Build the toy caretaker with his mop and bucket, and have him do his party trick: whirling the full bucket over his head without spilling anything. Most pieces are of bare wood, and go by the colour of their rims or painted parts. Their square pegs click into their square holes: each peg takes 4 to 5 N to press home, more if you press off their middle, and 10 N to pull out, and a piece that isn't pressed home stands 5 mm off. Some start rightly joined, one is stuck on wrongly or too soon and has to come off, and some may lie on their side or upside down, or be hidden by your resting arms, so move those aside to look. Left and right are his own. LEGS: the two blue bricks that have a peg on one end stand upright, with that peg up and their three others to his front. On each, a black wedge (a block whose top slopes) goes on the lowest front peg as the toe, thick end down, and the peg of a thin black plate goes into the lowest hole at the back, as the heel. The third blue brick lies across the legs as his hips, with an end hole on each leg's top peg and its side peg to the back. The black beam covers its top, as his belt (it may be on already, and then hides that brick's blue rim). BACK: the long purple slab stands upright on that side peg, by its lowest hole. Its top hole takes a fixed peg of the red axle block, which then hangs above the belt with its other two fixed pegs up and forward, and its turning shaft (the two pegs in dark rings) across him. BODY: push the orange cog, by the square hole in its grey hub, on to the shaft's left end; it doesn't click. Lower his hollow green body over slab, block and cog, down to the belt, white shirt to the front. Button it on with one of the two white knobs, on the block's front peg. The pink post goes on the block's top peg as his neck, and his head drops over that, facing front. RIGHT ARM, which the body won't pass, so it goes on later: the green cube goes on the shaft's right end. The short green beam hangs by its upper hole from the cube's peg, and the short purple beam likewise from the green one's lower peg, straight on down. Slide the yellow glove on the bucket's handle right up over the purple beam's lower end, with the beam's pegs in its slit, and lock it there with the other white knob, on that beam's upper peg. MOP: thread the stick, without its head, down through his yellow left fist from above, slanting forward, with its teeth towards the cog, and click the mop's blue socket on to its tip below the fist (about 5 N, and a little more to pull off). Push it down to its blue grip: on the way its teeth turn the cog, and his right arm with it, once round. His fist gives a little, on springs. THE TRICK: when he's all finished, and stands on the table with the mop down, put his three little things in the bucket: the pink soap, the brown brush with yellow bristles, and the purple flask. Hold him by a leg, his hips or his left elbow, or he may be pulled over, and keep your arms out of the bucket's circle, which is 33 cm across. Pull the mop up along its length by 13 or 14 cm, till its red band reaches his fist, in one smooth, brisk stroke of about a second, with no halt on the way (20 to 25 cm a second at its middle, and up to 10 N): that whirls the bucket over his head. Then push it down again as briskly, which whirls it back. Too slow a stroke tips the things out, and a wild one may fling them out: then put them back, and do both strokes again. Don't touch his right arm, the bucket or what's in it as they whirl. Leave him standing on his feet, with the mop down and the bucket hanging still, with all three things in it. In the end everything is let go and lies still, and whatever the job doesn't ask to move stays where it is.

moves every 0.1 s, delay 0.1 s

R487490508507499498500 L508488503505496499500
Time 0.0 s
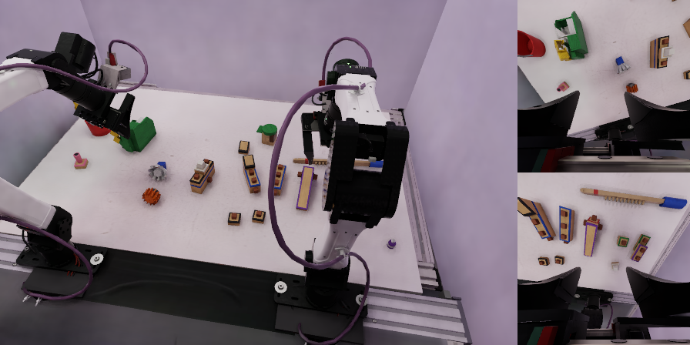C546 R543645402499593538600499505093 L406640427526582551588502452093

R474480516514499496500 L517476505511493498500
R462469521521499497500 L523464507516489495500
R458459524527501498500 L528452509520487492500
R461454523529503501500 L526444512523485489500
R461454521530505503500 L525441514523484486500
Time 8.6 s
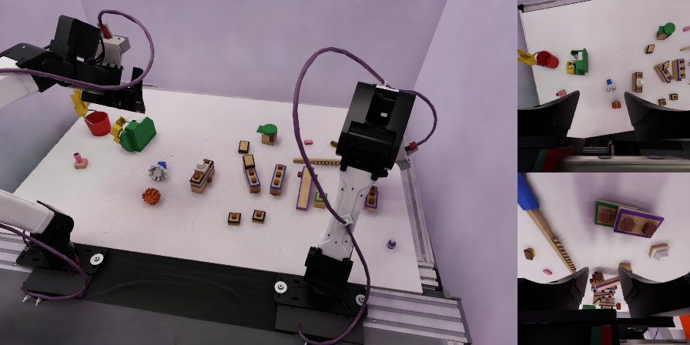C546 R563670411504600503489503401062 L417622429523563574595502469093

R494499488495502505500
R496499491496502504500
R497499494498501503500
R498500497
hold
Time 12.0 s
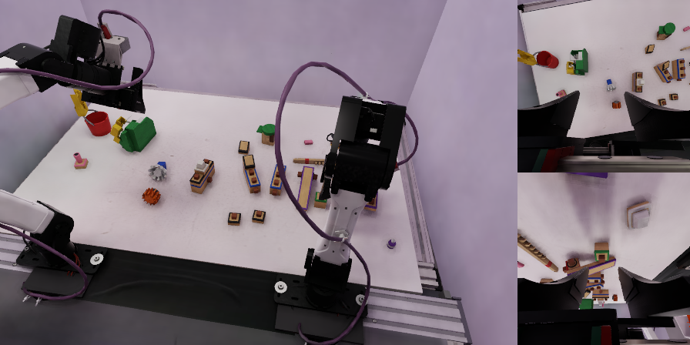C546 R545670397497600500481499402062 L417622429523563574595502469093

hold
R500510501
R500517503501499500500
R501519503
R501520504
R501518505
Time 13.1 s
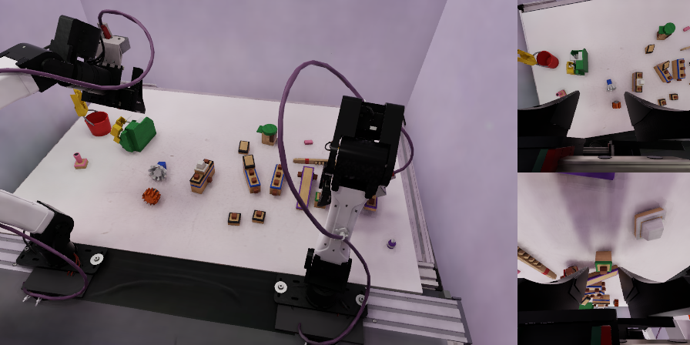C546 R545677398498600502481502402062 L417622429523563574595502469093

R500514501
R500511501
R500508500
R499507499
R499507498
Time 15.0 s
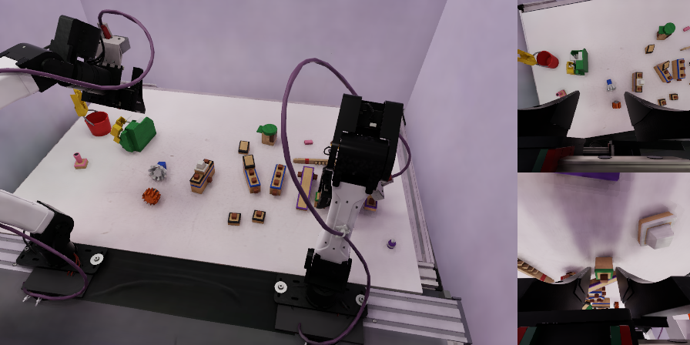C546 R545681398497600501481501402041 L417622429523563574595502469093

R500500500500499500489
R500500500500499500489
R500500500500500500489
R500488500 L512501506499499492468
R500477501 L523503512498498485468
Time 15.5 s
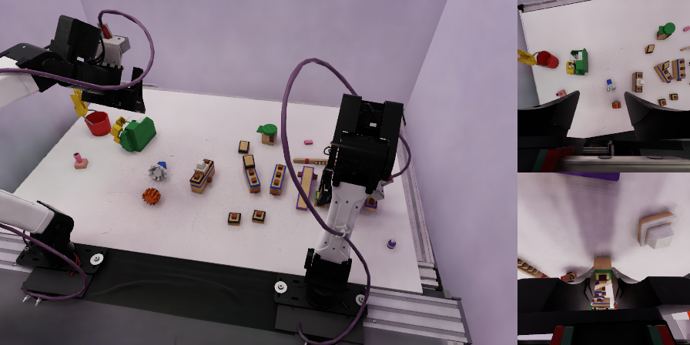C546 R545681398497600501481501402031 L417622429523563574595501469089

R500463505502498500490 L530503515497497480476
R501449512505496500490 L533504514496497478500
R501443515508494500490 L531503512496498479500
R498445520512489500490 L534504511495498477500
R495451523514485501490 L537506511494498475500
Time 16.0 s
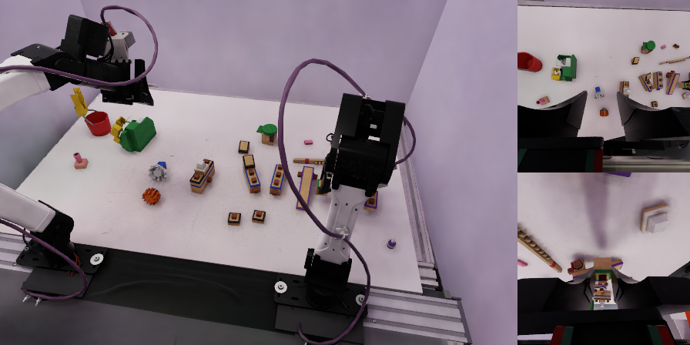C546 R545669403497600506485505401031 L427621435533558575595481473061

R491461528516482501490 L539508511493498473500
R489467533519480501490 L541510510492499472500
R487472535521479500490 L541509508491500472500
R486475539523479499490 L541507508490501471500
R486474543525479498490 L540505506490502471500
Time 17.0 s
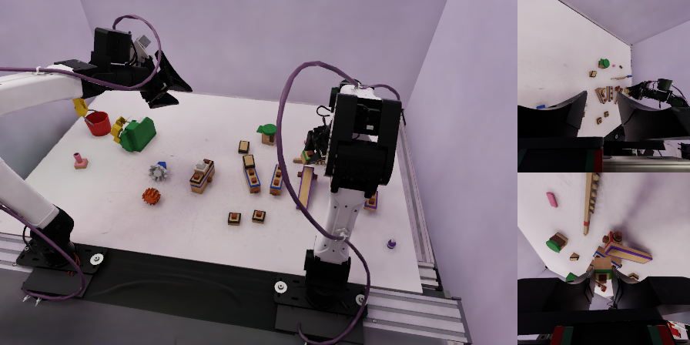C546 R534658421485591538527541413031 L451623444561542567567427485061

R481475542528478496490 L531503495486506473500
R480476540527479496490 L530502493485507474500
R480477538527479496490 L528501491485507475500
R479478536527479496490 L527500490484508475500
R478478533527479496490 L525502488484509476500
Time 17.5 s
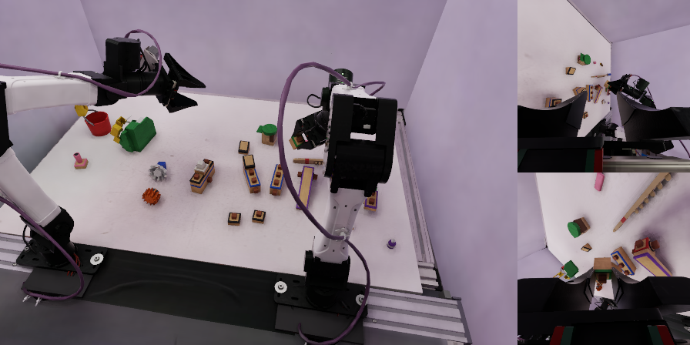C546 R527653432476580555547559435031 L462624445574532559543410495061

R477478531527479496490 L523502487483510476500
R476477529527479496490 L520503485482511477500
R476476528527479496490 L518502483482511478500
R476475526528480495490 L512501484487510484500
R475474525528480495490 L507501486491507490500
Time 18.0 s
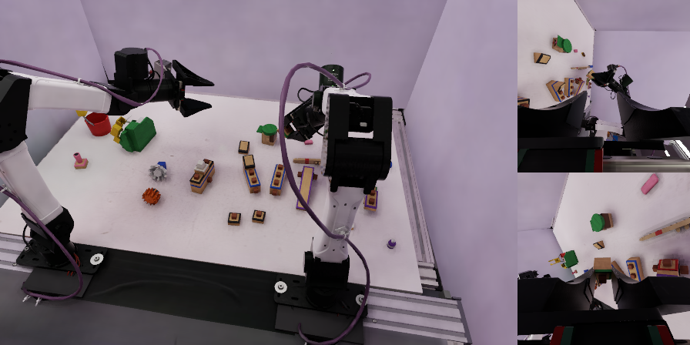C546 R518649439464567566561570462031 L469624443585522548519402510061

R475472523529480495490 L503502488495505494500
R475471522529480495490 L501504489496504497500
R475470520530480494490 L501507490497504499500
R474470518530481494490 L500509490497504500500
R473469516530481494490 L500510491497503500500
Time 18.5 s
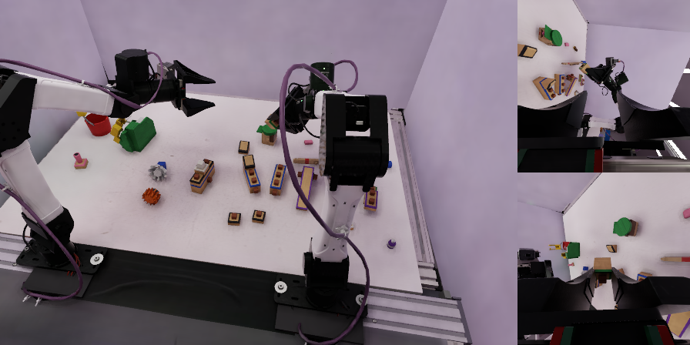C546 R509644444453552571569572494031 L470622443587518546514402512061

R473469515531481494490 L500510491497503500500
R473469513531482494490 L500510491497503500500
R474469511532482494490 L500510491497503500500
R473468508532482495490 L500511491497503500500
R473467507532482495490 L499511491497503500500
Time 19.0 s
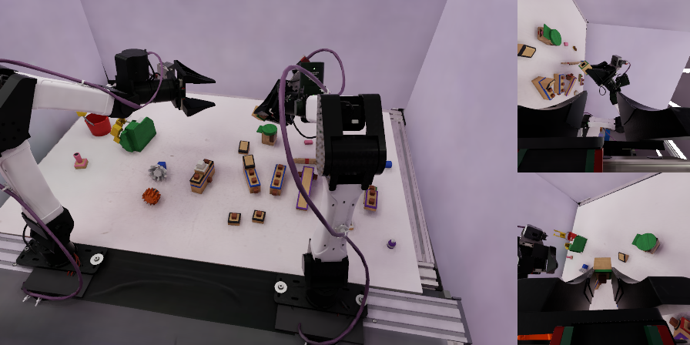C546 R499639446440536572571565526031 L470622442587517546514402511061

R473467505533483495490 L499511491497503501500
R472468503533483494490 L499512491497503501500
R472469500533484494490 L499512491497503501500
R472469498534484495490 L499512491497503501500
R474471495533486495490 L499512491497503501500
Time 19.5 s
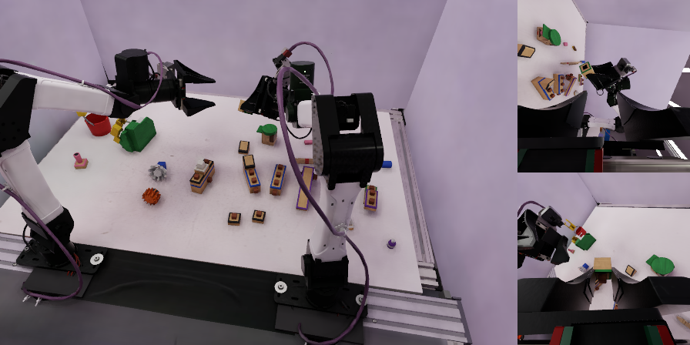C546 R490634446430522568567552553031 L470622442587517546513402511061

R477473495531487496490 L499512491497503501500
R480475495528490497490 L499512491497503501500
R484475496525491498490 L499510492497503501500
R487478496521493498490 L500505495
R490479497519494499490 L500500498
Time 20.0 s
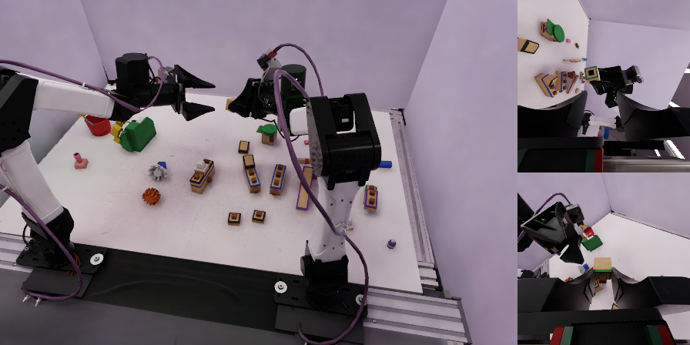C546 R481630443421510561560535572031 L470625441588519544515402513061

R491481497518495499490
R491483496517495499490
R491484496516496499490
R492484497514496500490
R495485499512497500490
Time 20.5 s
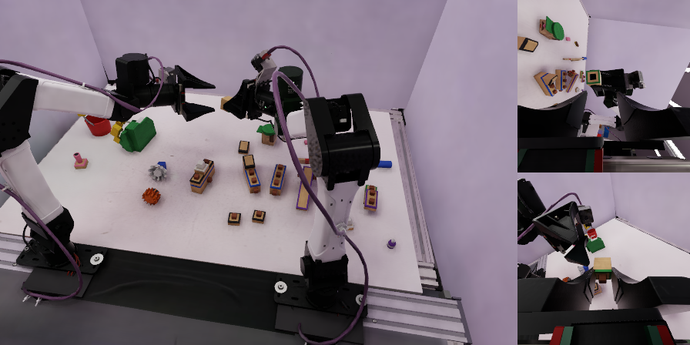C546 R478629441418504558557526578031 L470625440588519543515402513061

R498485500510498500490
R500487501509499500490
R500487501508499500490
R500487501508499501490
R500487501508499501490
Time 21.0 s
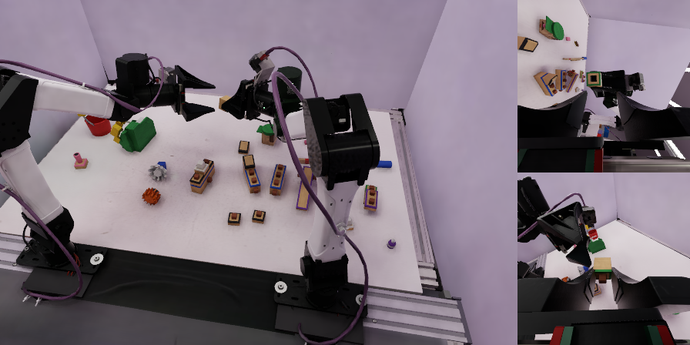C546 R477628441417503556555523580031 L470625440588519543515402513061

R500487501508500501490
R500488501507500501490
R500489501507500501490
R500488502507500501490
R500488502507500501490
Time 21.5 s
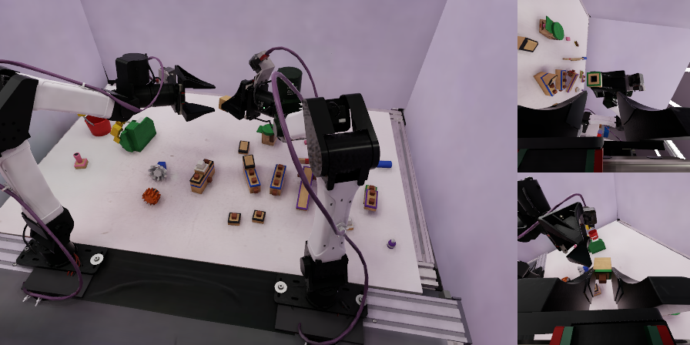C546 R477628441417502556555522580031 L470625440588519543515402513061

R500488502506500501490
R500488502506500501490
R500488502506500500490
R500488502506500500490
R500488502506500501490
R500488502506500501490
R500488502506500501490
R500488502506500501490
R500488502506500501490
R500489502506500501490
R500491501505500500490
R500493501504500500490
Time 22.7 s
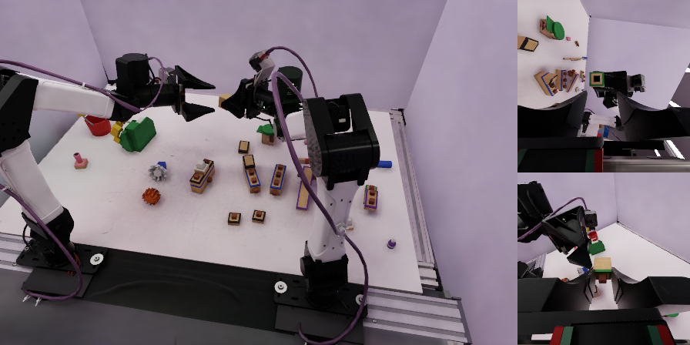C546 R477626441417500556555520581031 L470625440588520543515402514061

R500495501
R500496500
R500496500
R500496500
R500497500
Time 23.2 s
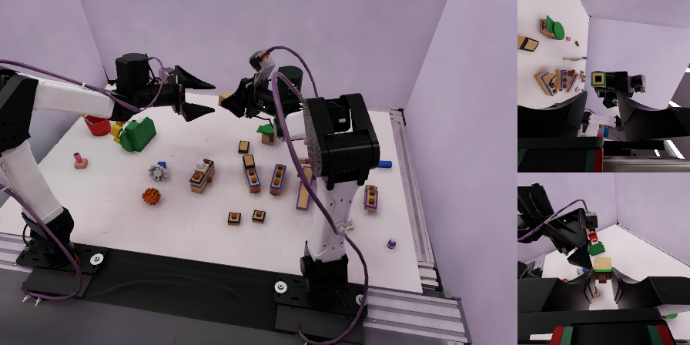C546 R477626441417499556555518581031 L470625440588520543515402514061

R500497500
R500497500
R500497500
R500497500
R500497500
R500497500
R500497500
R500497500
R500497500
R500497500
R500498500
R500498500
R500498500
R500498500
L507504503500498500500
L513508505499497500500
L516511508499495500500
L513509507500496500500
L511505509501496500500
L509499510503497499500
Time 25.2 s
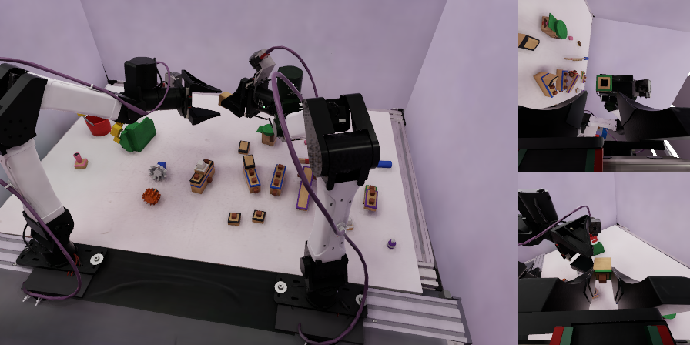C546 R477625441417499556555518582031 L474629441587522543516403517061

L511497510503497499500
L511500508503498499500
L511501507
L511501507
L510500507
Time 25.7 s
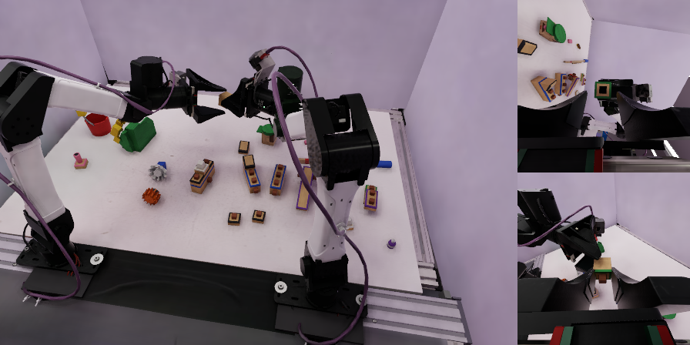C546 R477625441417499556555518582031 L477629443587522544516403517061

L507498505502499499500
L505498504502498499500
L503498503502498499500
L502499503
L502499503
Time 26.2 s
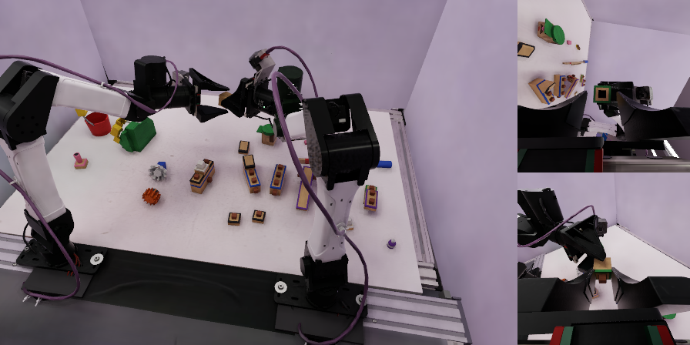C546 R477625441417499556555518582031 L478628444587522545516403517061

L502500502
L502499502
L502499502
L502499502
L502500502
L502499502
L502500502
L502500502
L502500501
L502500501
L502500501
L502500501
L502500501
L502500501
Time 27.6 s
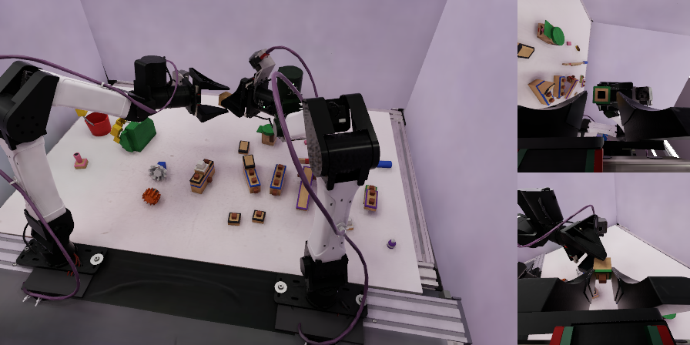C546 R477625441417499556555518582031 L479628444586521546515402516061

hold
hold
hold
L499501501500500500460
L500501500500500500460
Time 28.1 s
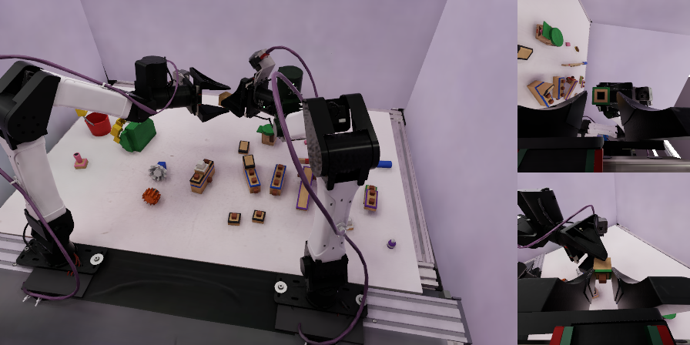C546 R477625441417499556555518582031 L479628444586520546515402515052

L500501500500500500468
L499501500500500500489
L499501500500500500489
L499501500500500500489
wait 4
R500499500499500500519
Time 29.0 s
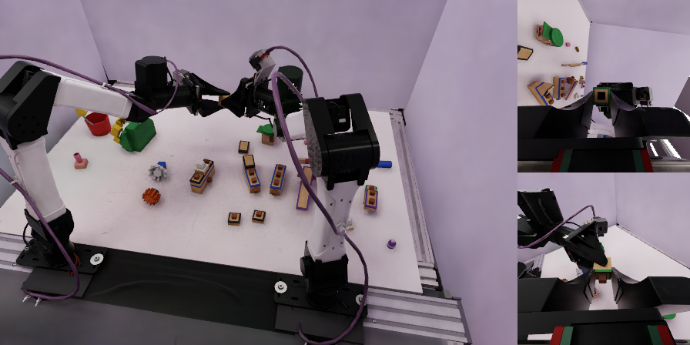C546 R477625441417499556555517582031 L479628445586520546515402515031

R500499500499500500519
R500500500499500500517
R500503499 L499502500
R500504498 L499503500
R500504499 L499503500
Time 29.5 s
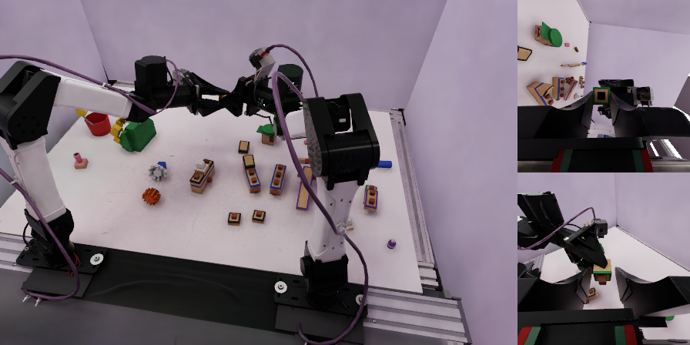C546 R477624441417498556555517582049 L479628445586519546514402514031

R500504499 L500503500
R510505493 L500503500
R520505487 L500503500
R534509485496503499500 L499502500
R545518486493506498500 L499502500
R541525491491506498500 L499502500
R536535503486509497500 L490500506502497504490
R533542512482511497500 L481497513505494507490
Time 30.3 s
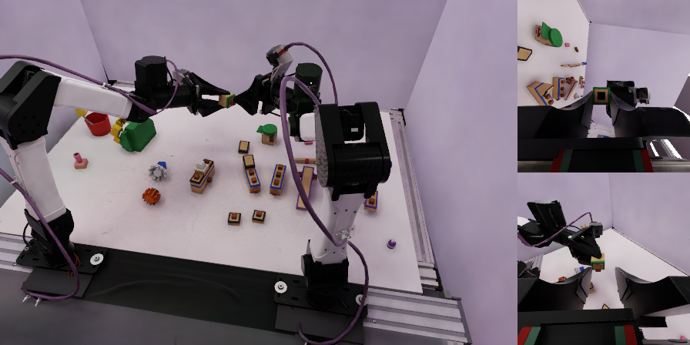C546 R489620439420497560559515579049 L479628445586520546514402514031

R528542514482511496500 L478496514506494508490
R534543518481514496512 L471493517508492511490
R538543523481516495512 L465485518510491512490
R535540522482516495509 L470481514511493511490
R539544522481517494500 L467478514511493512490
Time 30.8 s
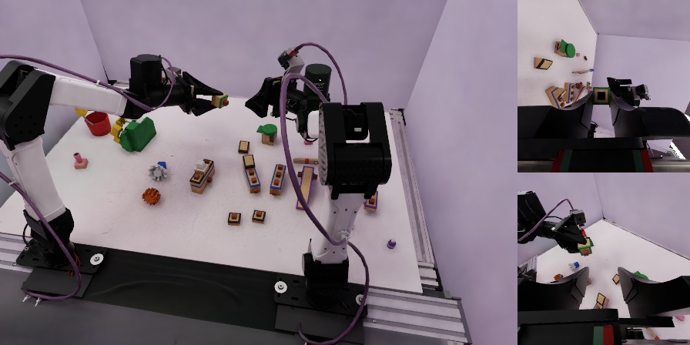C546 R499628444428509569568524569061 L471630450580526555524404511031

R541547519480517493500 L466479514512493513490
R538544516482515494500 L469483511509493512490
R543546513480516493500 L477485507507495509490
R544549510479516493500 L487486502505498506490
R538544507482514494500 L493488500504499503490
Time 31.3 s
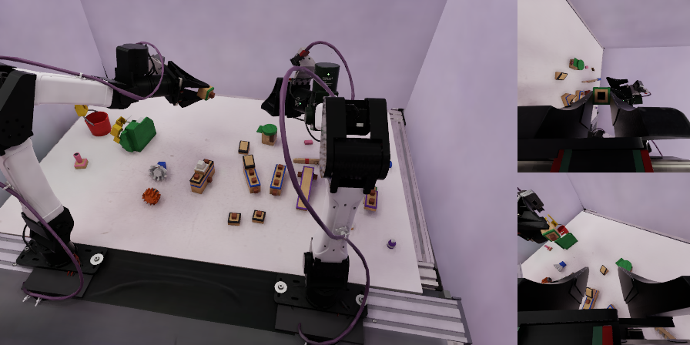C546 R510635450440524577580530553061 L463627454573530562533406506031

R541545505481515493500 L494487499504500502490
R544548501479515493500 L494486500504500501490
R539543501481513493500 L495486499503500501490
R543544497480514493500 L495485499503500501490
R544547493478514493500 L494485500503499501490
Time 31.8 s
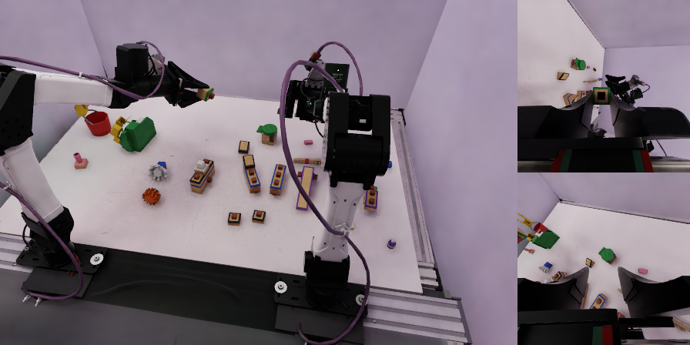C546 R523643452455539580588531535061 L463628454573530562534406506031

R538543492480512494500 L494485500503499501490
R542544489479512493500 L494485500504499501490
R543545484477512493500 L495485500504500501490
R537541484479510494500 L495485499504500501490
R540542480478511493500 L495485499504500501490
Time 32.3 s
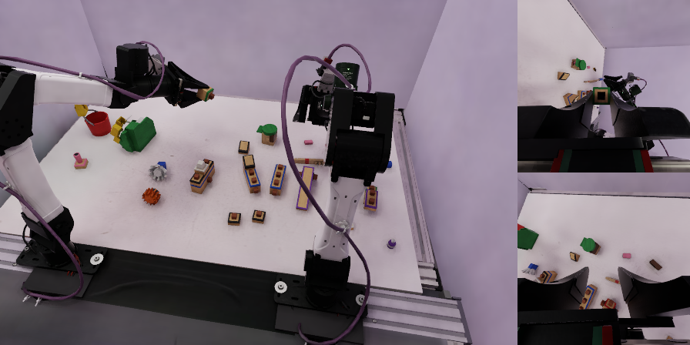C546 R536650451468555577594529518061 L462628454573530562535406506031

R541543475476511493500 L495485499503500501490
R535539477479509494500 L495485499503500501490
R538539472477510494500 L495485499503500501490
R539540467475510494500 L495484500503500500490
R533536470477508495500 L495484500504500500490
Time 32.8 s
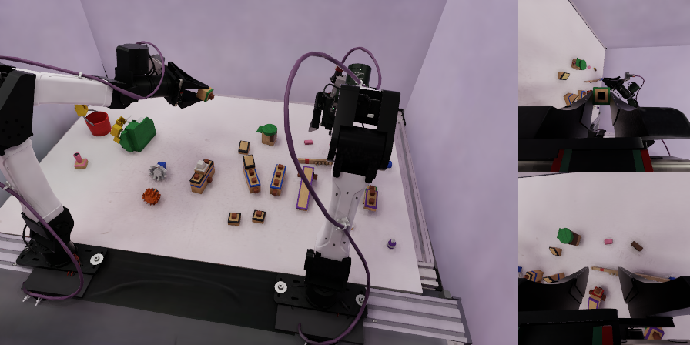C546 R547657446480570569597525503061 L462628454572531562535406506031

R535535466476508494500 L495484500504499500490
R535536460474508494500 L495484500504499500490
R529532463477507495500 L495484500504499500490
R531531458475507496500 L495484500504500500490
R531531453473507496500 L495484499504500500490
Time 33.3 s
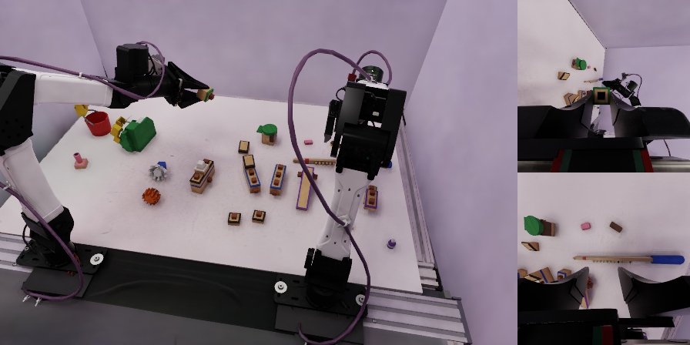C546 R558661438491582556598518490061 L462628454572531562535406506031

R527528458476506497500 L495485499503500500490
R528527453474506497500 L495486500503500501490
R526526448472506497500 L496488500
R522524452474504498500 L496488501
R522522448473504499500 L496488501
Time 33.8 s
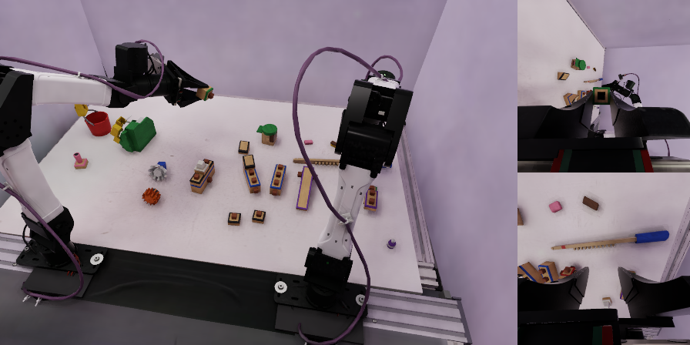C546 R568664428499592539597510479061 L462627454572530562535406505031

R520521447473503499500 L496488501
R518519448474503500500 L496488501
R513517457478502500500 L495489501
R509516460480502501500 L496489500
R507514463481501501500 L496491500
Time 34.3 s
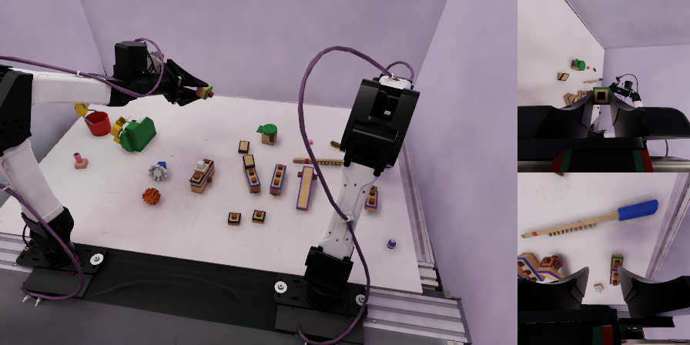C546 R574666417501597523597505475061 L462626454572530562535407504031

R507514464482501502500 L497492500
R508513465482501502500 L497493500
R507513467483501502500 L497493500
R505513469484501502500 L497493500
R504513470484501502500 L497493500
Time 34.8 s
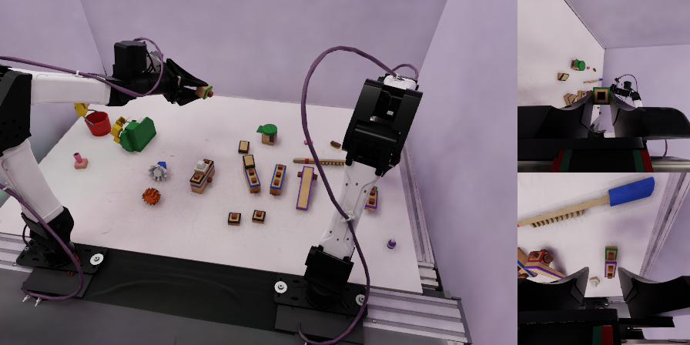C546 R577666412502599514596502473061 L462626454572530562535407504031

R504512470485501502500 L497492500
R504512471485501502500 L497493500
R503512474487500502500 L497492500
R502512477488500503500 L497493500
R501512479489500503500 L497493500
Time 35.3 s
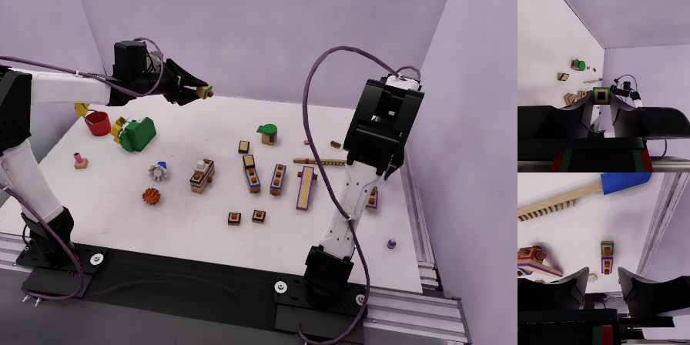C546 R578666409503599510596500473061 L462626454572530562535407504031

R500512480489500503500 L497492500
R500512480489500503500 L497493500
R500512481490500503500 L497492500
R500512481490500503500 L497492500
R500512481490500503500 L497492500
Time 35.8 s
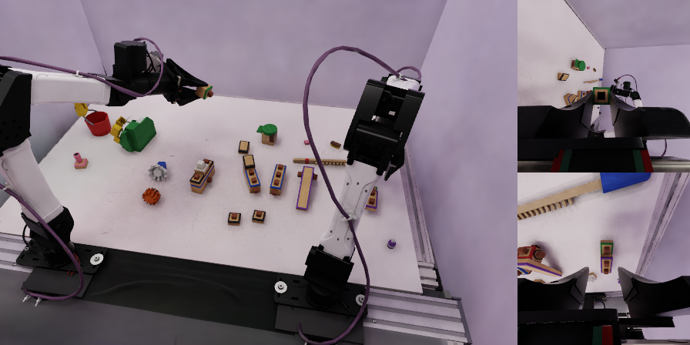C546 R578666409503600509596500473061 L462626454572530562535407504031

R500512481490501503500 L497493500
R500512481490501503500 L497492500
R499512481490501503500 L498492500
R499512481490501503500 L498494500
R499512481490501503500 L499495500
R499512481490501503500 L499496500
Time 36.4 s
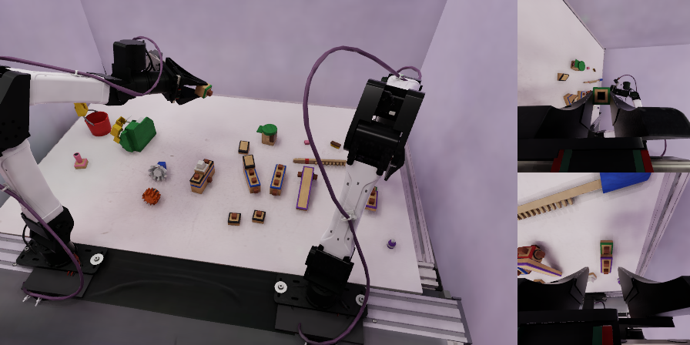C546 R578666409503600509596500473061 L462625454572530563535407504031

R499512481490501503500 L499496500
R499511483491500502500 L499496500
R499508487493500501500 L498496500
R499504491496499501500 L499495500
R498502494497499501500 L499496500
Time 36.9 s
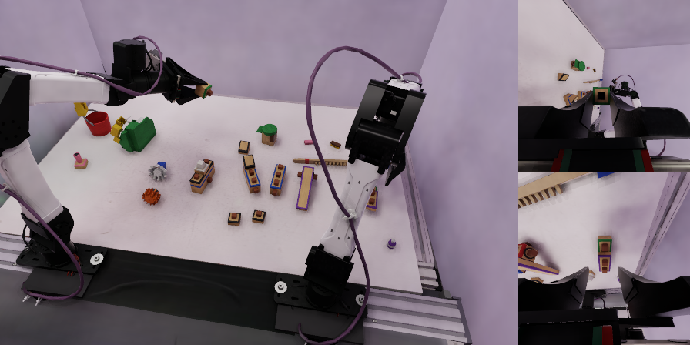C546 R579668406501600503596500472061 L461625454572530563536407503031

R498502495 L499497500
R498503495 L499498500
R499502496
R499502497
R499502497 L499498499
R499502497
R501511496498500500500
R502518496497500500500
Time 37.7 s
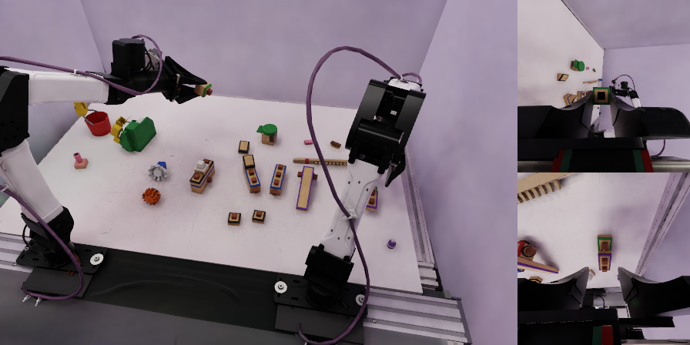C546 R578668405501600501596500472061 L461624454572529563535407503031

R502521496496501500500
R502523497497501501500
R501521497
R500518498
R500516498
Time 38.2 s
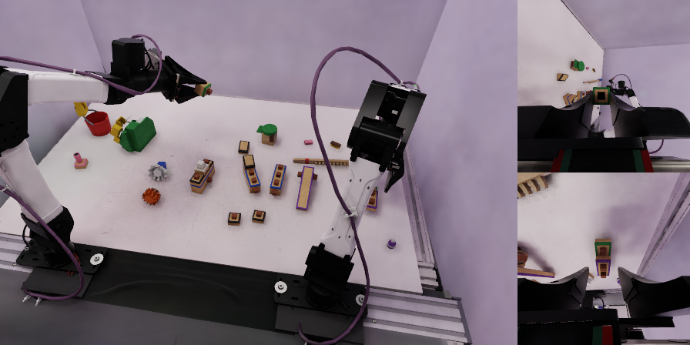C546 R579674404500600498596500472061 L461624454572529563536407503031

R500515500
R499516500
R499516499
R499514498
R499511498
